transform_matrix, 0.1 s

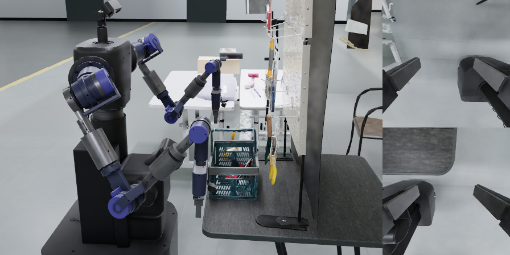R 403 -465 91, -3 -1 -100, 3 -100 0, 90. L 415 482 102, 2 2 -100, 0 -100 -2, 90. Camera 515 -1775 871, -10 93 -34, 99 11 0
right matrix: 0.999 0.028 -0.026 0.403 0.028 -1.000 -0.005 -0.465 -0.026 0.004 -1.000 0.091; gripper: 0.090
left matrix: 1.000 0.004 0.016 0.415 0.004 -1.000 0.015 0.482 0.016 -0.015 -1.000 0.102; gripper: 0.090

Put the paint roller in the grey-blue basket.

left matrix: 1.000 -0.010 0.009 0.419 -0.010 -1.000 0.014 0.475 0.009 -0.014 -1.000 0.107
